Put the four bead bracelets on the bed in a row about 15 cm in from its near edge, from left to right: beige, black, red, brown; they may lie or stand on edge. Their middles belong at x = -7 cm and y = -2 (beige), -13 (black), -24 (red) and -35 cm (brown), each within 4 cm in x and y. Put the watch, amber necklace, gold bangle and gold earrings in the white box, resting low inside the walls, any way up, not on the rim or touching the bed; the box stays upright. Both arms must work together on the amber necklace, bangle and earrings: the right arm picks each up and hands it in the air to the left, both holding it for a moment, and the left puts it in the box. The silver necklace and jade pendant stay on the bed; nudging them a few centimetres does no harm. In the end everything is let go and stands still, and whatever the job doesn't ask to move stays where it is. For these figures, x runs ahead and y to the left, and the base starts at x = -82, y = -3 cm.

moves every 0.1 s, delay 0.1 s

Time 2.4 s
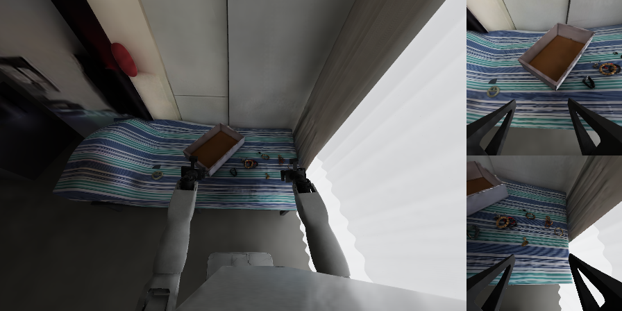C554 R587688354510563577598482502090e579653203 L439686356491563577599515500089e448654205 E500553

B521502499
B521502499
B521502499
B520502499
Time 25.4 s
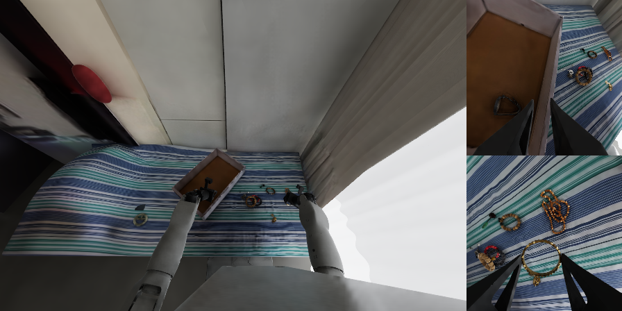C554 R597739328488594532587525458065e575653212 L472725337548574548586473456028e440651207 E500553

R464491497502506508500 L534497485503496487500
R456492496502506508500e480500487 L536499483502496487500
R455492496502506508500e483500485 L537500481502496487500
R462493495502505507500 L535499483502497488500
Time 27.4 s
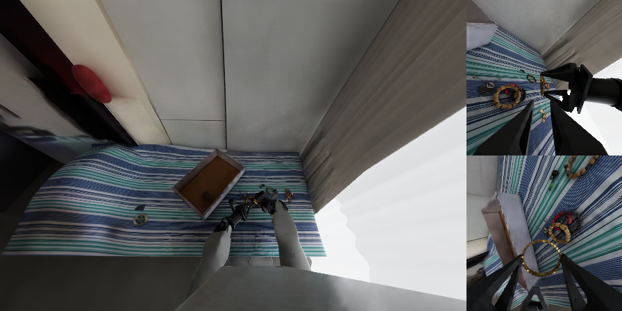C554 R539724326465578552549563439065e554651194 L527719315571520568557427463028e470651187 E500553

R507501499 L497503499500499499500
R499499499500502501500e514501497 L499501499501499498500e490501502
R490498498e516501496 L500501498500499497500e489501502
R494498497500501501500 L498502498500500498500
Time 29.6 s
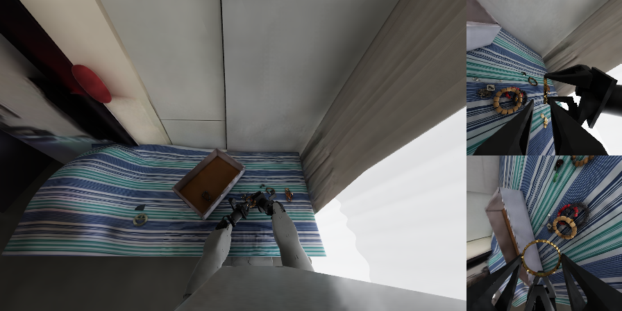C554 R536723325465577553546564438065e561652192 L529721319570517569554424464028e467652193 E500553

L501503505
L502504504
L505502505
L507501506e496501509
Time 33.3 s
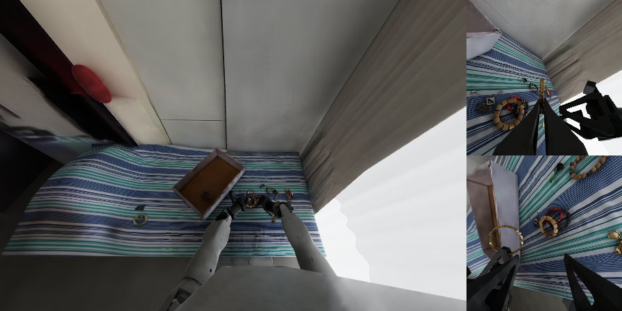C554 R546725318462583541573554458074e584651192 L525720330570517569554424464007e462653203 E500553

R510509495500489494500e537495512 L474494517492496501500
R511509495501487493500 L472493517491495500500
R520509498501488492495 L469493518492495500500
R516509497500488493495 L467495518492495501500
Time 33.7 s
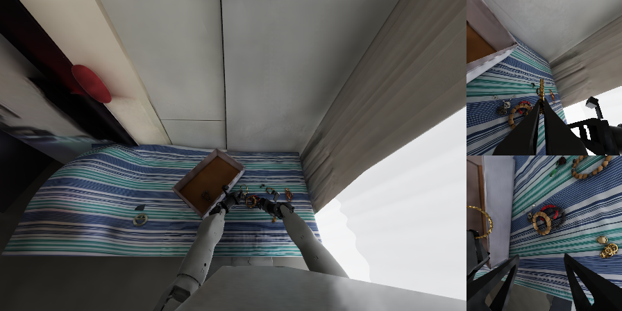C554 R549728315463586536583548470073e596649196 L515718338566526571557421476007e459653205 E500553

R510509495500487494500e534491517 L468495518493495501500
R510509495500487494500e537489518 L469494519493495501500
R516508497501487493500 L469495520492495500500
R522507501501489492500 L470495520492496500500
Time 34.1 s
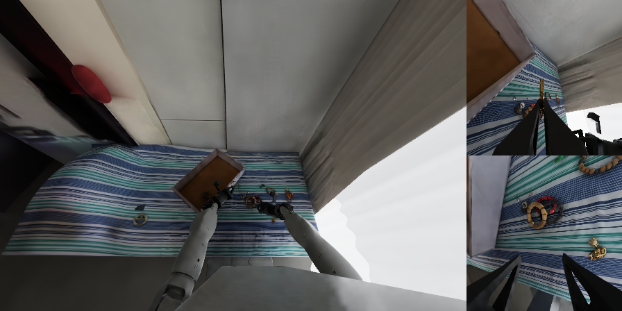C554 R550732311463589529590542486069e607646201 L501718344560535572559420490007e457653207 E500553

R516507499501488493495 L469497520493495500500
R510509495500487494495e528488520 L468499520493495501500
R511509495500487493500e529487522 L469501520493495501500
R517507499501488493500 L471507519493496500500
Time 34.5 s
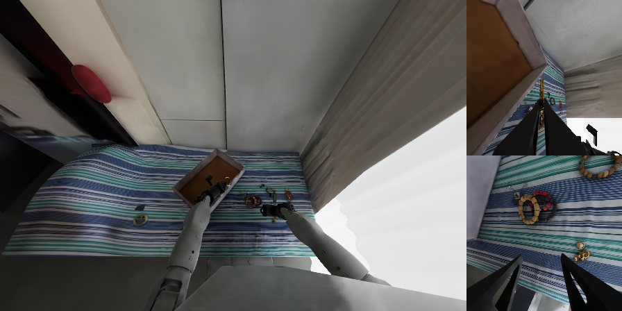C554 R554736308467592523594533503064e615643207 L488717352554544572560420503007e455653212 E500553

R522505505502489492500 L472513518493496500500
R515507500501488493500 L472517517492496501500
R510509495500487494500e519488521 L476522515493496500500
R511508495500488494500e520487522 L480526514495497500500
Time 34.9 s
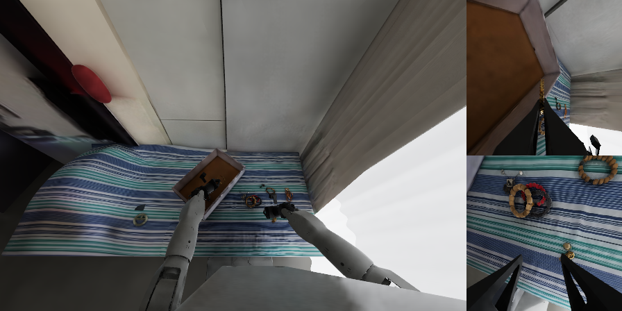C554 R559739307472594519595524520064e623639213 L477723358550552570560422515007e454653220 E500553

R516506500501488493500 L483529512495497500500
R521505506502488492500 L484529511496497500500e503496528
R516507501501487493500 L487524511497498500500
R511507497500489494500 L491520509497498501500
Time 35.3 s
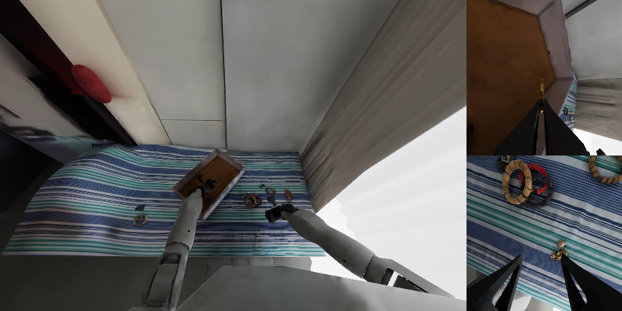C554 R563743305478596516592515537064e628635220 L468735361547557568560423523007e453651230 E500553

R512508496500488493500e511489520 L497513507
R513508497500487493500e511488522 L499510506499499499500
R514506502501489494500 L498508505
R515501510502492495500 L500505502
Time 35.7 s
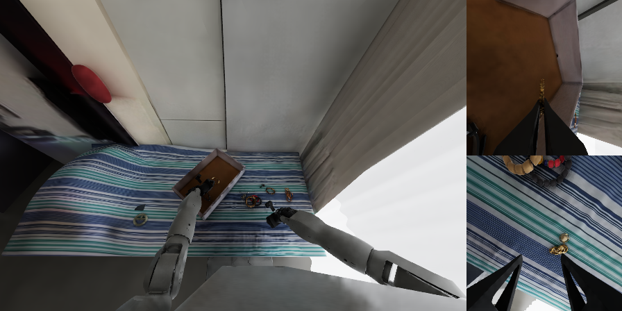C554 R565747299483598510585509553064e632632225 L465741364545559567560424526007e453650236 E500553

R510502504501493496500 L502500502
R507505498500493496500 L502499501
R507505498500494496500e505493514 L502499501
R506505497500494497500e505492515 L503499501
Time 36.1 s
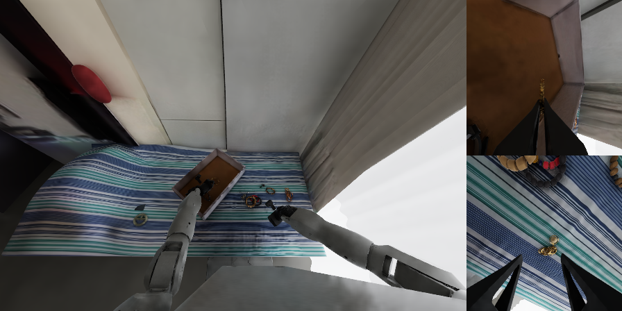C554 R568748300488599511579503561064e633630229 L465742364545559567559424527007e453649238 E500553

R508501504501494497500 L503500500
R508498512502497498500 L502500500
R505499507
R502500501
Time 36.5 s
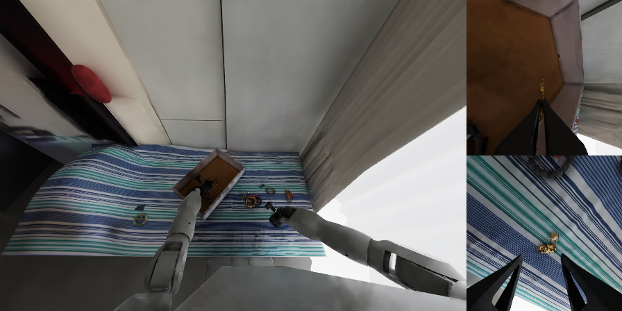C554 R570749301491599510575500566064e634628233 L465742364545559567559424527007e453649238 E500553

hold
R501501499
R501501499
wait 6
R504507499 L500505500
R506513498500501500500 L500510500
R506519498 L500516500
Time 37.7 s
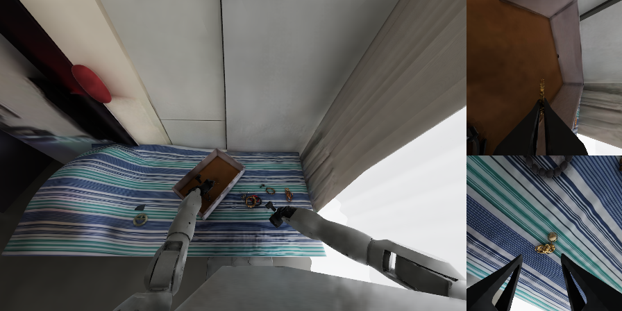C554 R572751300491599510575500566064e634628233 L465742364545558568559424526007e453649239 E500553

R502520498 L500518501
R495518498 L499515501
R493515499 L500510502
R494509501 L500506502
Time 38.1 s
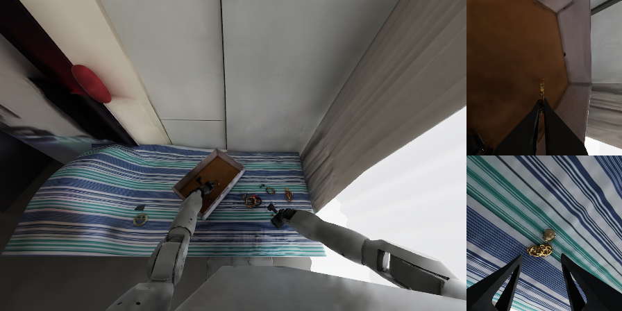C554 R575758299492599510576500565064e632630233 L465749364545559567559424526007e453647244 E500553

R496505501 L501505501
R497504501e498500507 L501505500
R497504501e498499507 L500506499
R497502503500501500495 L500504500499500500521
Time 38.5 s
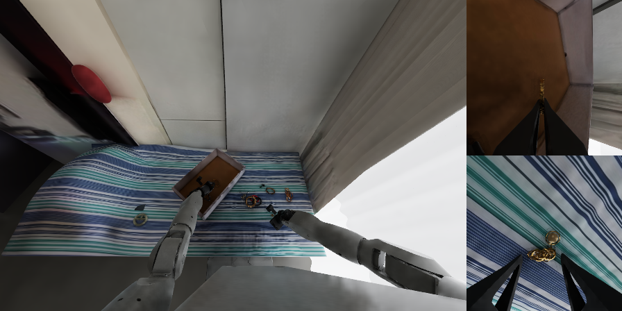C554 R574760299491599509576501565064e630631234 L465751364545558568559424526007e453646247 E500553

R497501503501500500495 L500502500499500501521
R497501503501500500490 L501501500499500501515
R498500504502500499490 L501502498
R499500504502500499490 L501501499
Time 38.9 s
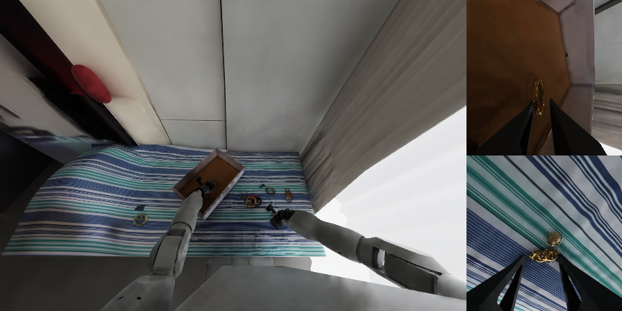C554 R573761298490599508576502565053e630631235 L465751365545559568560424527027e453646249 E500553

R500501505502500499490
R501501505502500499490
R502501505502500499490 L501502498
R502501505502500498495 L501501498
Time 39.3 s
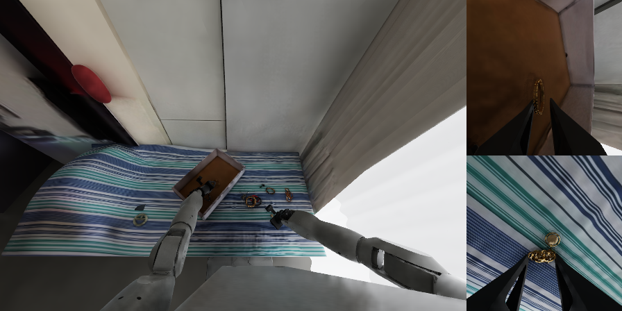C554 R573761298490599508576503565044e630631235 L465751365545559568560424527027e454646249 E500553

R502501505502500498495
R502492505502500499495 L498502495
R502483505502500499505 L495505491
R496471505501501500500 L492499486
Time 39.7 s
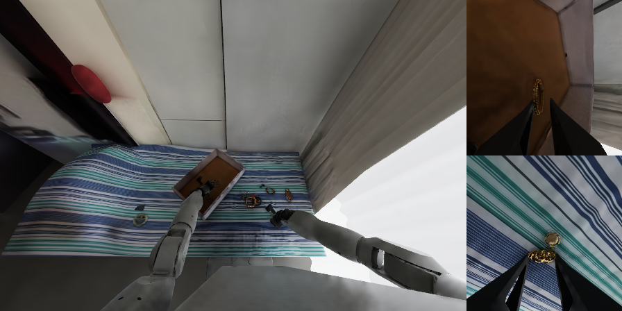C554 R572759299490599509576501565044e630630235 L465751365545559568560424526027e453646247 E500553

R496465506501502500500 L489491482
R497476504 L491493486
R494486502499508504500 L495487486501501500500
R492491502498514507500 L503476488502502500500
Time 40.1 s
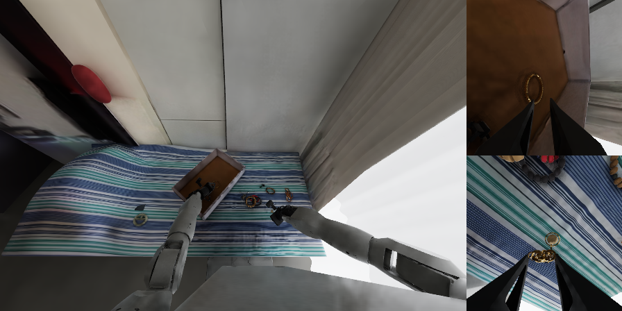C554 R571748302489599511578501562044e635627234 L465748359545559567560424526027e452649237 E500553

R487490504498516509500e501501495 L510463491505502499500
R485491503498515509500e500501497 L511468487504502500500
R489493504499510506500 L507481488
R491491510500511505500 L508481488502501500505
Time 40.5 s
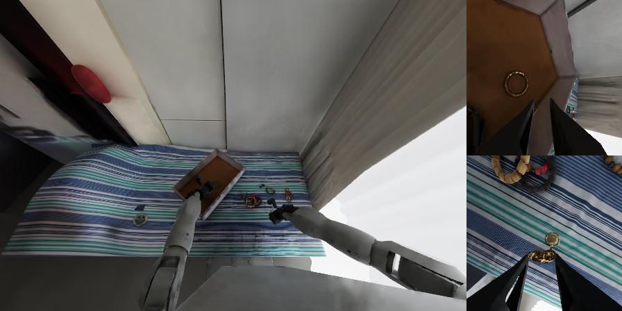C554 R567745303481598510588513545044e635628231 L468735357548555569560423520027e452652225 E500553

R487492508499513507500 L510476488502501500505
R487494504499510506500 L510475493503501499500
R484496501499510506500 L514481489503502499500
R481493503498513507500e495504497 L518481484503502499500
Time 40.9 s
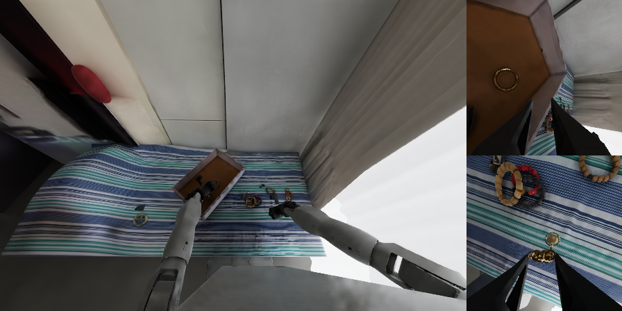C554 R566742307476596513593519530044e635629230 L471726354549552570561422516031e453653217 E500553

R484494504499510506500e497502500 L514484486e508501479
R485492506499510506500 L520488484503503499500
R485489512500513507500 L525488481505504500500
R486491510500511506500 L518488486505503500500
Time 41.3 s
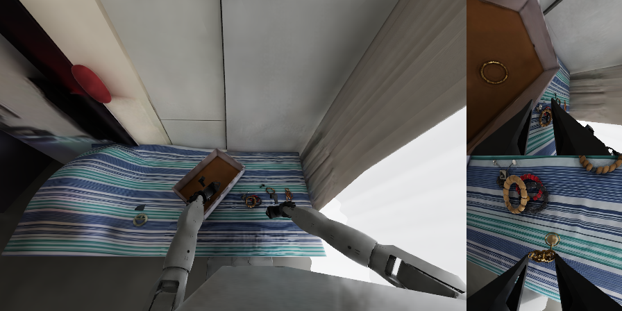C554 R561739309470594515595528514044e633630228 L479720349551548571560421510031e455653210 E500553

R484494503499510506500 L519495483504503500500
R482495501498513508500 L523498480506503500500
R485495502499510506500 L520496484505503499500
R485493504499510506500 L523502481504503499500
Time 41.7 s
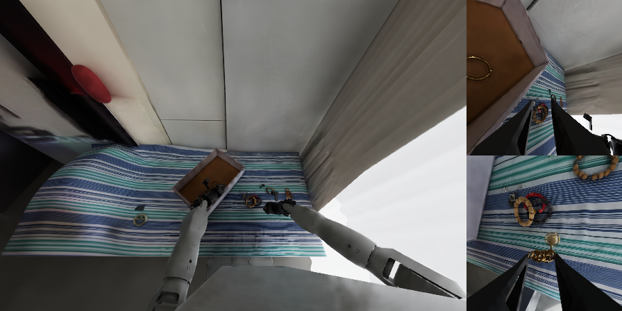C554 R557736312465591520593537498044e631632226 L488716343555542572560420500031e456653203 E500553

R484491507498513507500 L524502481505503500500
R486493506499511506500 L519501485504503500500
R484494503499510506500 L523503482504503499500
R483493504498513508500 L525502481506503499500
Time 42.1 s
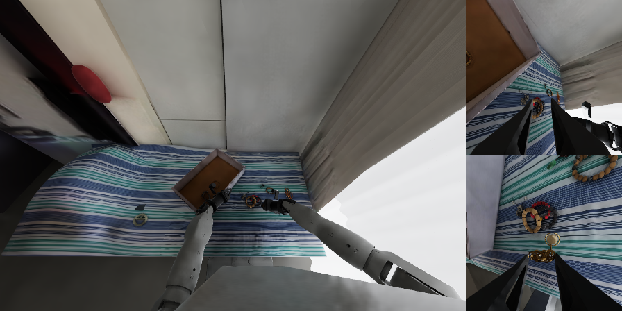C554 R553733316461589525588544483044e629634223 L497716337559537572560420493031e457653198 E500553

R486494503499510506500 L519502485505503500500
R485493504499510506500 L523505481504503500500
R484491506498513507500 L525504481506503500500
R486493505499511506500e486510488 L519504485504503499500
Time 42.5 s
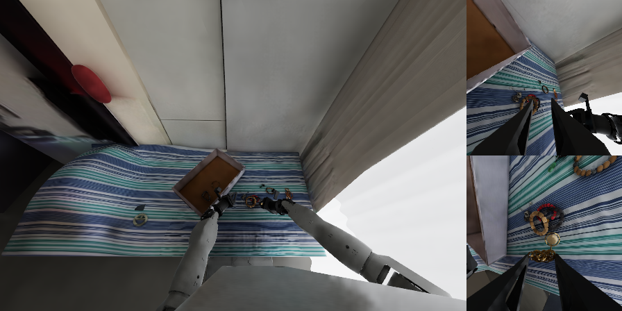C554 R549731318458586530580550468044e626637220 L506716331562531572559421483031e458652194 E500553

R484493504499510506500e484511488 L522507482503504499500
R482493503498513508500 L523506482505503500500
R484495502498511507500 L518505486505502500500
R485494503499510506500 L519506484504503499500
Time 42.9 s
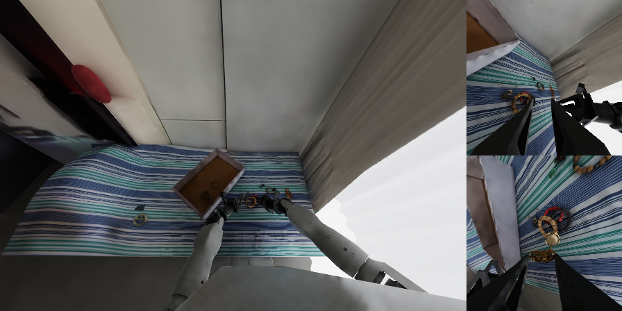C554 R545728321456582536569557455044e621640216 L515717325565525571558422475031e460652192 E500553

R487493505499510505500 L517506486504503500500
R488492505499510506500 L515505488503502500500
R489495502499506504500 L509504492
R490496501499505503500 L508503493502501499500
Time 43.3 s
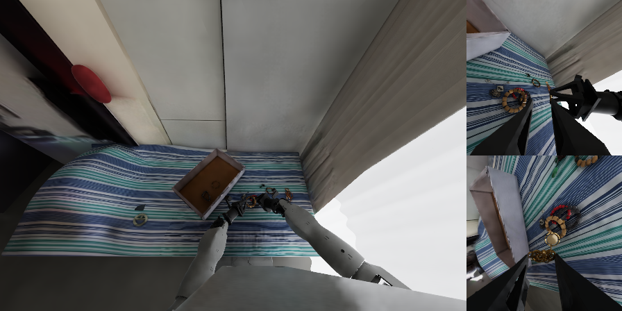C554 R541726323455580541559561446044e617642214 L522719320568522570556423469031e461652191 E500553

R492496502499506503500 L508503493
R492495503499506504500 L507504493502501500500
R492496502499505504500 L507502494
R493497501499504503500 L506502495501501500500
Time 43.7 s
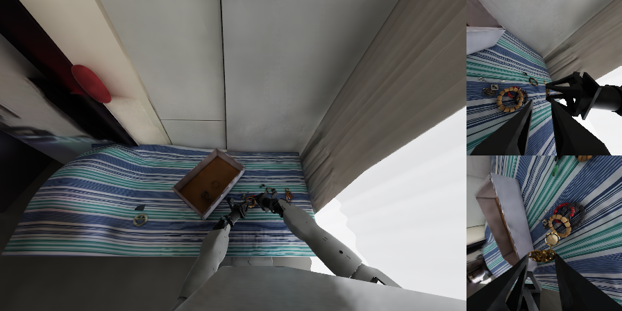C554 R539725324455578543552562442044e614643213 L525719318569519570556424466031e463652191 E500553

R493497502500504502500 L505503495501501500500
R493496502500504502500 L506503495502501500500
R493496501499503502500 L505503496e495500501
R495497500 L503501497e495500501
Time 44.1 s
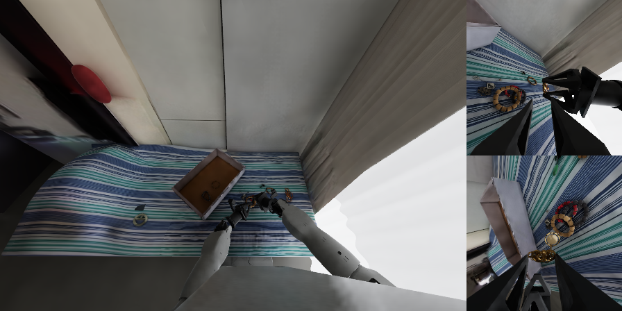C554 R538724325456577545548563439044e612644212 L528720316570517570555425464031e463652190 E500553

R497498501
R498499501 L493502502
R498499500 L494502501
R498499500 L496501501
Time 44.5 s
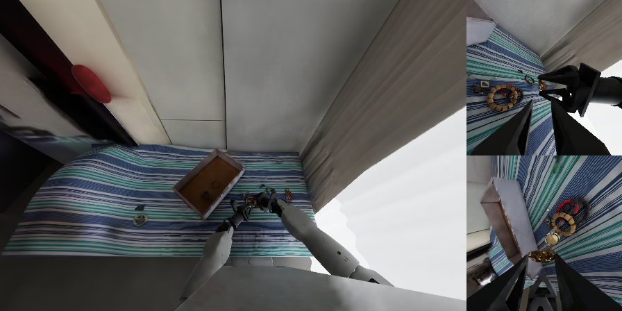C554 R537724325455577545547563438044e612645211 L530720315570517569554424464031e463652190 E500553

R498498501 L497501501
R498498501 L497502501
R498499501 L497502501
R498499500 L497500501
R498499501 L497501500
R498499501 L497501500
R498499500 L497501500
R498498500 L498501500
R498498501 L498502500
R498499501 L502503505
L507503510
R498499500 L514503516
R498498500 L517501518
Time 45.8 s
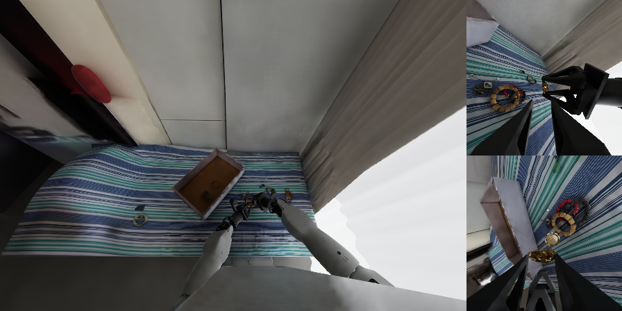C554 R537724325455577545547563438044e612645211 L529722318570518569555425464031e463652193 E500553

R498498501 L517500515
R498499501 L513500513
R498499500 L509503510e499502514
R498499501 L507503508e497501513
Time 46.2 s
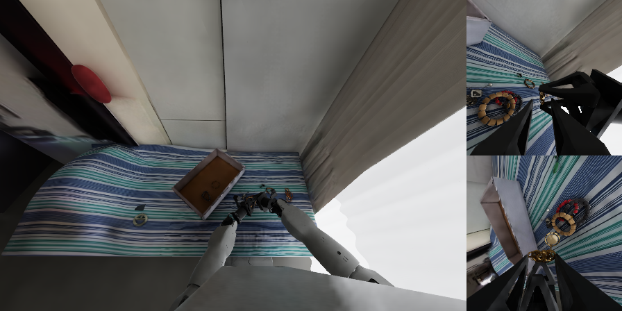C554 R537724325455577545547563438044e612645211 L535722323570517569555425464031e467653199 E500553

R498499500 L505501507
R498498501 L499501507
R498498501 L501502506
L504502505
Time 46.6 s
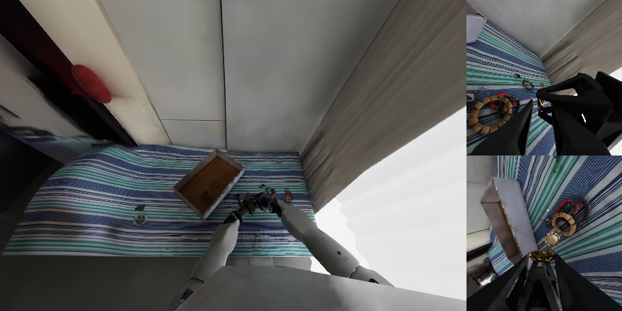C554 R537724325455577545547563438044e612645211 L538722325570517569554425463031e467653202 E500553

L504502506
L505501506e497501509
R498499500 L504500504500501500495e496501506
L500499502500501500495
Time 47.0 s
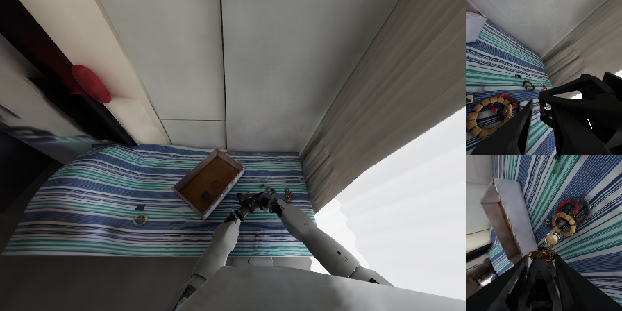C554 R537723325456577545547563438044e612645211 L541723327570517569554424463030e468653205 E500553

L496500502500500501490
L497501500500500500490
L498501500500500500490
L498501500500500500491
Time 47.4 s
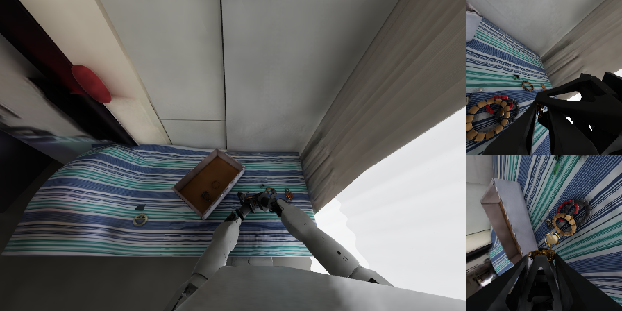C554 R537723325456577546546563438044e612645211 L541723327571517569555425463017e468653205 E500553

L498500500500500500492
L499500500500500500494
L499501499500500500495
L499500499500500500495
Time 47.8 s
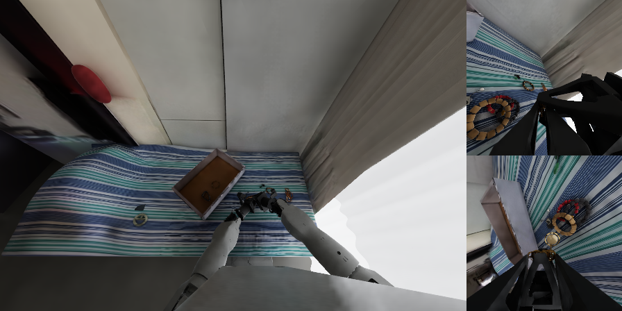C554 R537723325456577545546563438044e612645211 L540723327570518569555425463011e467653205 E500553

L499500500500500500495
L499500500500500500505
hold
hold
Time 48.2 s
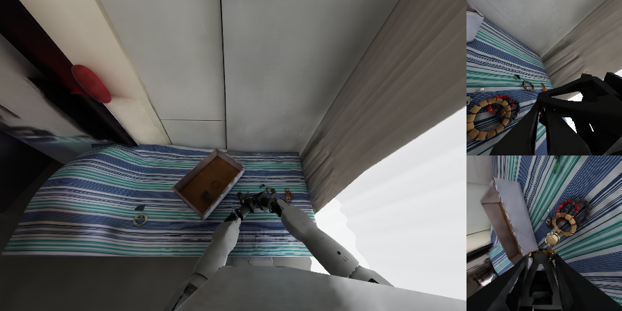C554 R537723325456577546546563438044e612645211 L540723327570518569555425463011e467653205 E500553

hold
R500500500500500500516
R500500500500500500516
R501500500500500500512
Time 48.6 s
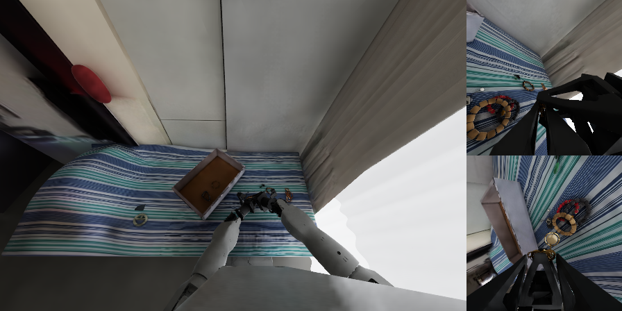C554 R537723325456577545546563438053e612645211 L540723327570518569555425463011e467653205 E500553

hold
hold
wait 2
R504496499
R508492498
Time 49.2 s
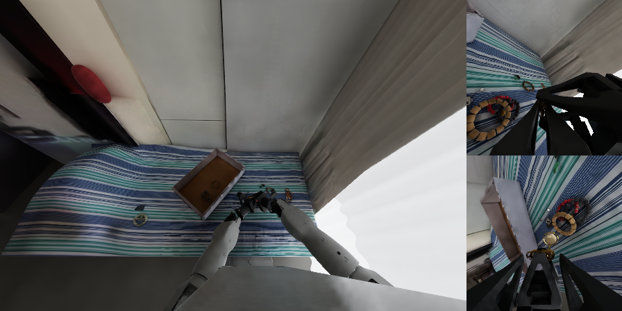C554 R537723325455577545546563438059e612644211 L540723327570518569555425463011e467653205 E500553

R514488492
R523488488
R530497487500498497500 L495499507
R532507489500496495500 L490497514
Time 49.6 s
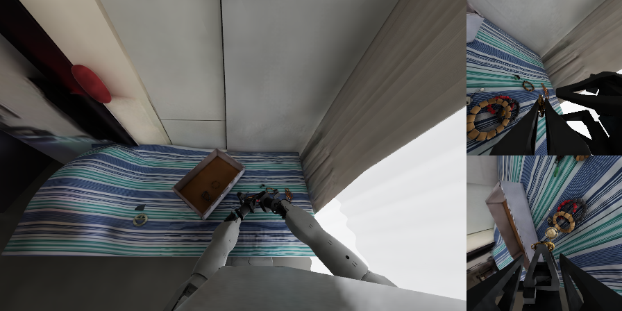C554 R541718322455576546546564438059e616642208 L540723327570518569555425463011e467653206 E500553

R532512499500493492500 L480494522499499500500e486501513
R531512507500492491500 L472491528e484501515
R524509510500494492500e506497512 L475494523500498501500
R523504515501494493507e504498512 L473495518497494501500
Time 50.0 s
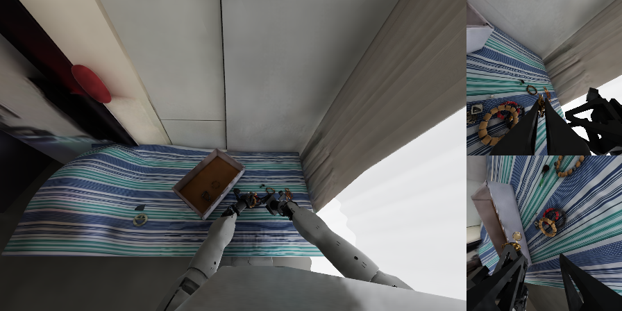C554 R551723320458581541557559442059e622639209 L532721335570518569555424465011e463653209 E500553

R522507513500493493507 L472494512493492500500
R523510511500493492500 L470494509491491499500
R527510513500494492500 L468496508491491499500
R527509514500494492500 L465496509492490499500
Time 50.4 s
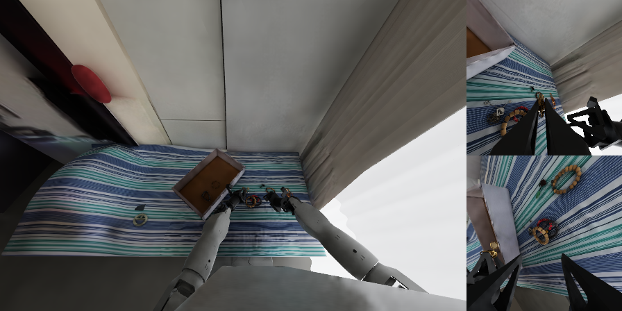C554 R558726324462585537567553448065e624638214 L520719341561525575558422479011e461653208 E500553

R527508514501493492500 L464495510492490500500
R517504510501496495500 L479497505495494500500
R518504510500496495505 L481497505495495500500
R521507510500494493505 L474497507493493499500
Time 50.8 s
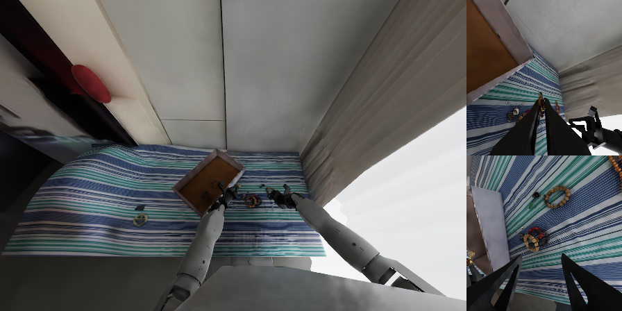C554 R566729327467588535575547454066e626637219 L508717345552533579560420493011e460653205 E500553

R525509512500493492500 L465497509492490499500
R527507515501494493500 L465496511493491500500
R527506516501493493500 L469498510493492500500
R526507514501493492500 L468498510493492499500
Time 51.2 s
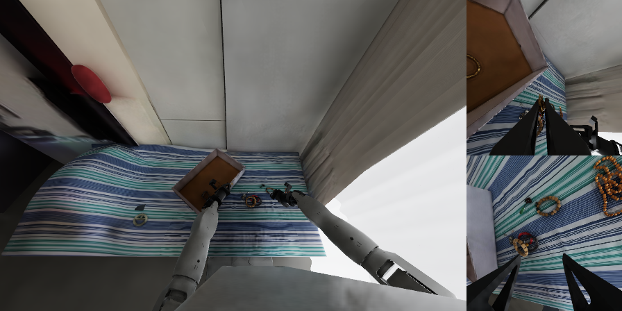C554 R574733330472591531583539461070e627635224 L493717349542542580560421509011e459653204 E500553

R518504510500496495500e499499508 L480498507496495499500
R517504510500496495506e498500507 L480499507496495499500
R519506511501495494506 L476502509494494500500
R520511508500493493500 L466502513493492500500
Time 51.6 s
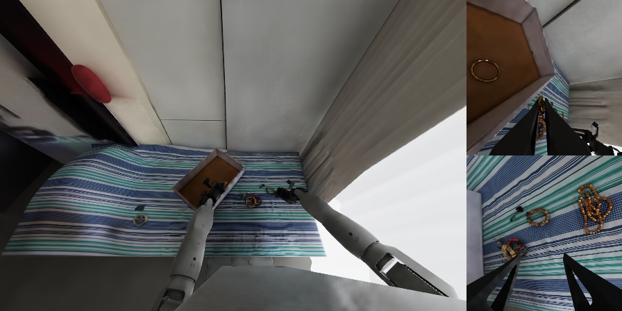C554 R583737334479593530590530468075e627634228 L482718351535550580558422523011e459653206 E500553

R512505508500496496500 L478499511497494500500
R516502512500496496500 L481503510496494499500
R519504513501494494500 L477511508494493499500
R524507514501493492500 L469516509492492499500
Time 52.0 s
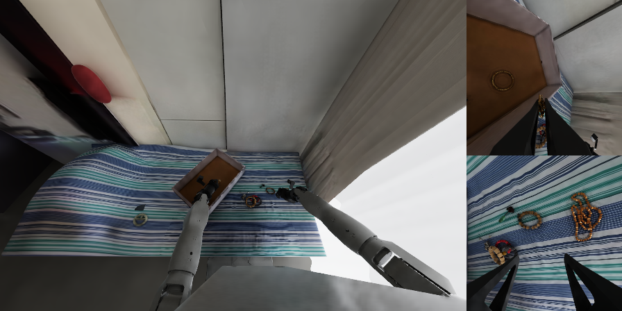C554 R587739336482594528593526475075e627634231 L472719355528553580556424531011e459653209 E500553

R517504510500497495500 L480508508496495500500
R517503510500497496500 L483508510496495500500
R519506511500494494500 L479515509494493499500
R524508512500493492500 L471521510493491499500
